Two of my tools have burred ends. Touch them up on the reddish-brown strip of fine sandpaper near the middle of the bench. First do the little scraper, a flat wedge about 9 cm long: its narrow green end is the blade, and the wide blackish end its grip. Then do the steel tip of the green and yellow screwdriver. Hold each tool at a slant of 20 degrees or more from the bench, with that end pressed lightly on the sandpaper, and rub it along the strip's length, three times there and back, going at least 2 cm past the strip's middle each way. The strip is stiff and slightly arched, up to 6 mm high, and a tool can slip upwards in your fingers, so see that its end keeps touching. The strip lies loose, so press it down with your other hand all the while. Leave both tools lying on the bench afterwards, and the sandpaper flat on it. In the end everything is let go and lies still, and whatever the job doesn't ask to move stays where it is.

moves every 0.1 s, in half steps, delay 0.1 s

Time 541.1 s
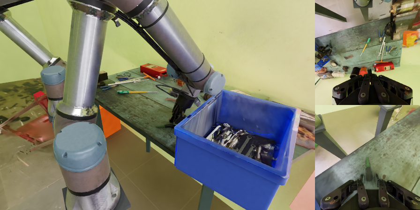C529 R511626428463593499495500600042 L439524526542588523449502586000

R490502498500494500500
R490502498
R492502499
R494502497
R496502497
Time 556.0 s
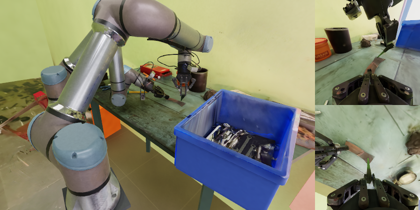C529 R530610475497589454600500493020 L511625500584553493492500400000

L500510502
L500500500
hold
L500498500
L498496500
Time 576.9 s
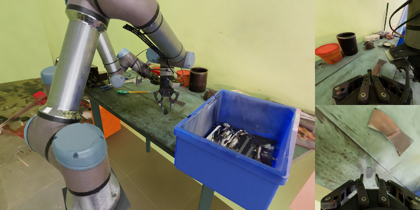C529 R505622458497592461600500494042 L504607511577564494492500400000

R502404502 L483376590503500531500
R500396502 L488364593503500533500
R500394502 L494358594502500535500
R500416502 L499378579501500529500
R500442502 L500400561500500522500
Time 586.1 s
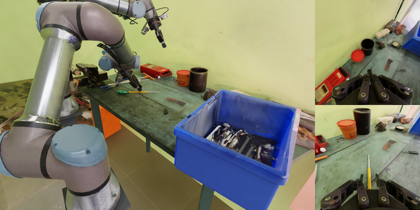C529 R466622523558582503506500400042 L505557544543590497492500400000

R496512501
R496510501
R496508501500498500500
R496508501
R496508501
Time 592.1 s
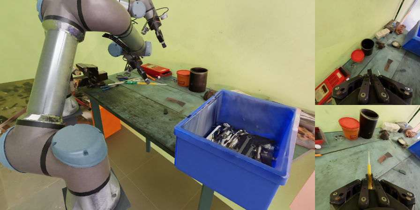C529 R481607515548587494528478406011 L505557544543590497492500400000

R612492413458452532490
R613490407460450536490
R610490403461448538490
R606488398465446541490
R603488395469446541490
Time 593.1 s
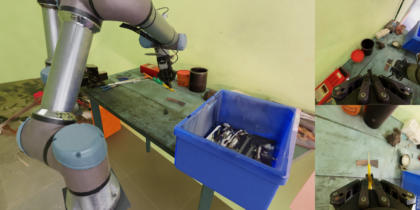C529 R514603486518596479582473450011 L505557544543590497492500400000

R562484407491452539490
R555484412494454537490
R546484418496458534490
R540486428499462530490
R533488437500468526490
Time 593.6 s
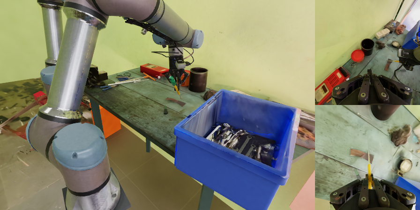C529 R522601473505597478595489472011 L505557544543590497492500400000

R527490446502472523490
R521492457501478518490
R513496468502484514490
R508498479501490508490
R504500487499494506490
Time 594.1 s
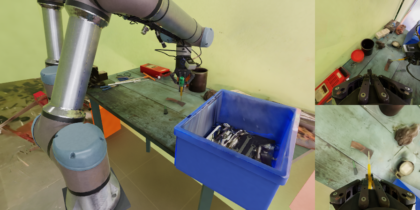C529 R526599466498598479599499484011 L505557544543590497492500400000

R501500492
R501502494
hold
hold
hold
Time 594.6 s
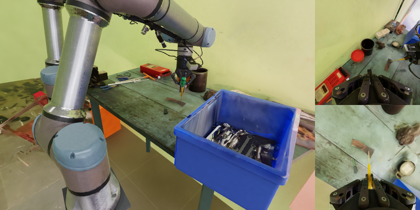C529 R526599465496598478599500485011 L505557544543590497492500400000

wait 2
L502502500
L508510499
L519522497500500498500
L532540493501500496500
L542558489501500492500
L553576485504500490500
L561590478504500488500
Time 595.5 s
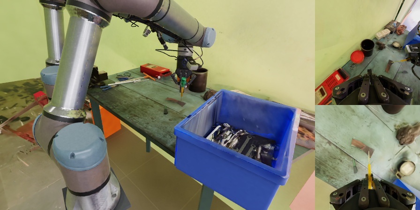C529 R526599465496598478599500485011 L509562543545589497492501400000

L567602473503500484500
L569614465503500482500
L568624459503500480500
L565630450501498480500
L558634443502498478500
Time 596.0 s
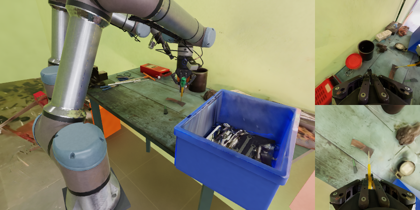C529 R526599465496598478599500485011 L520578539553585499492503400000

L549636435500498476500
L540636430500500476500
L529632424500500474500
L515626419498500473500
L504620416498500473500
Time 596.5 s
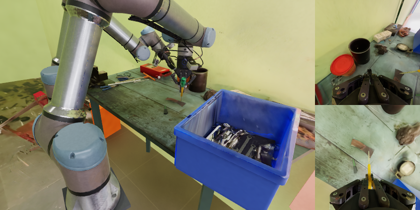C529 R526599465496598478599500485011 L527598529563577499493505400000

L490610415496500473500
L478600413496500473500
L467590415496502475500
L459578416496502475500
L452568421494502477500
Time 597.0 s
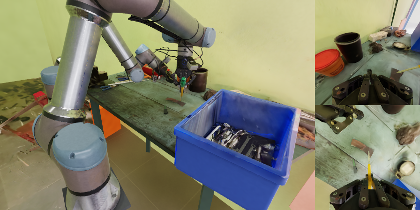C529 R526599465496598478599500485011 L525613516574568498494504400000

L448556424494502477500
L447546430493502479500
L445536438493502481500
L446528444495502483500
L449520453494502485500
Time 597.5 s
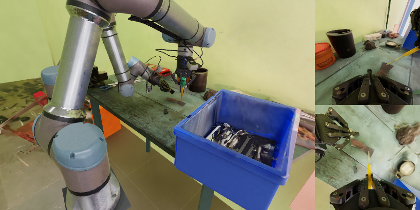C529 R526599465496598478599500485011 L517620505581558495493502400000

L456514460496500487500
L463510469496500489500
L473508477497500493500
L482506485
L489504492
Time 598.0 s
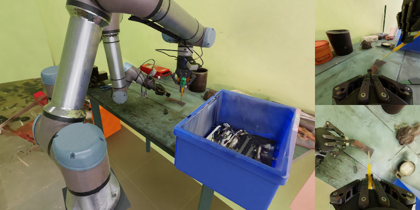C529 R526599465496598478599500485011 L512622500584553494493500400000

L495504495
L496502497
hold
hold
hold
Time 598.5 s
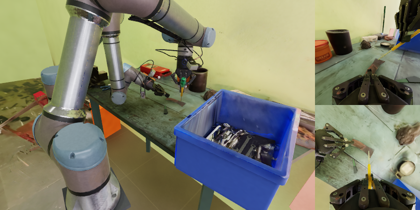C529 R526599465496598478599500485011 L511622500584553494492500400000

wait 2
L500502502
L500504502
L500506502
L502506502500502500500
L502506502
L502506502
L502506502
L500506502
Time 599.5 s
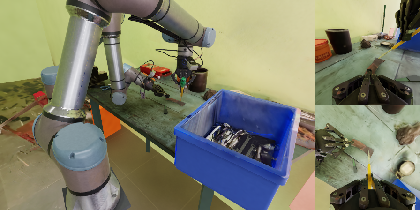C529 R526599465496598478599500485011 L511623500584554493492500400000

L500506500500502498500
L500506500
L500506500
L502506500
L502506500
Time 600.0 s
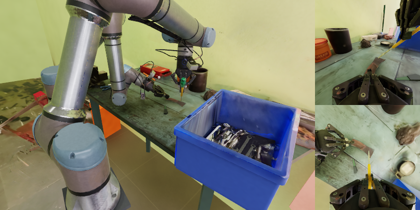C529 R526599465496598478599500485011 L511625500584553493491500400000

L502506500
L502506500
L500504500
L500506500
L500500500
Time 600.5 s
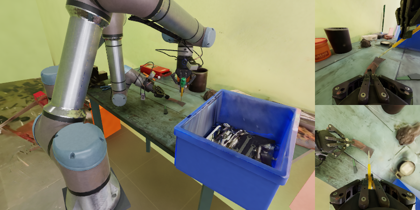C529 R526599465496598478599500485011 L511625500585553492491500400000

hold
L500498500
L500496500
L500494500
L498492500
L498492500
L498496500
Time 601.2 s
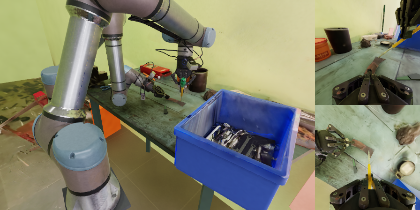C529 R526599465496598478599500485011 L511625500584553492491500400000

hold
L500502500
hold
L500504500
L500504500
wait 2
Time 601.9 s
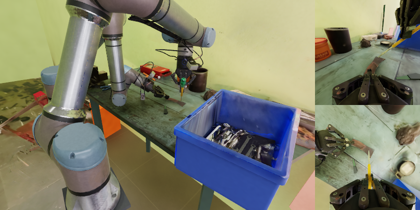C529 R526599465496598478599500485011 L511625500584553492491500400000

hold
hold
L500502500
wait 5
R497510493
R496518487
R493528481
R495526483
R496526487
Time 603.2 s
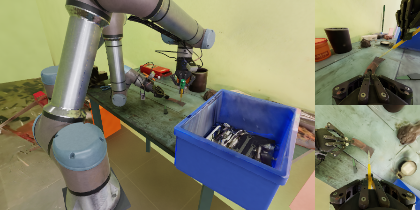C529 R525602464496598478599500485011 L511625500585553492491500400000

R497524491
R499520496
R501518496
R491516505
R482512513
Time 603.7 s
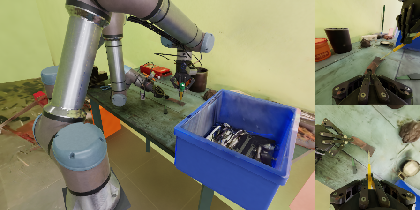C529 R525604463497598479599500485011 L511625500585553492491500400000

R472510520498500500490
R467506525496500499490
R465504529
R464502531
R463502530496500501490
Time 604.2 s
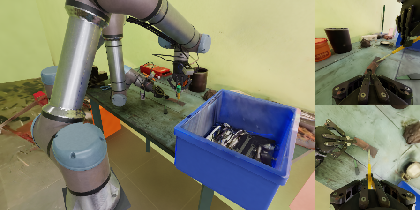C529 R521605466497597478599500485011 L511625500585553492491500400000

R463502530
R469502525
R469502525
R469502525496502501490
R465502529
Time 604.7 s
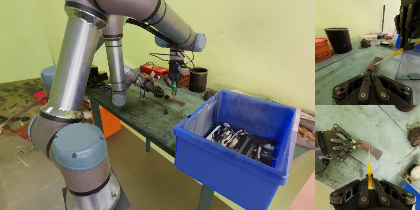C529 R516605470496597476599500485011 L511625500585553492491500400000

R463502530
R469502525
R474502520
R481504515496500499490
R496504501
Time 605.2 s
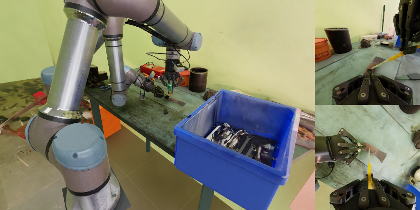C529 R511606473496597475599500485011 L511625500585553492491500400000

R510504491496500501490
R522504479
R531504473496500501490
R526504476
R527504474
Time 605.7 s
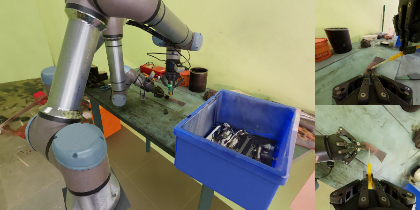C529 R513606472496596473599500485011 L511625500585553492491500400000

R529504472496500499490
R532504469
R536502467496500499490
R531502473
R531502473
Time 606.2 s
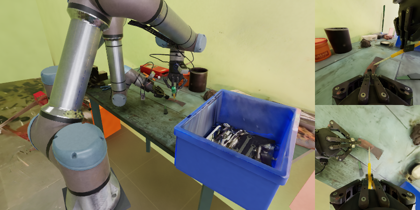C529 R518607468496596472599500485011 L511625500585553492491500400000

R531502471496498501490
R534502469
R536504467
R529504472
R524504476
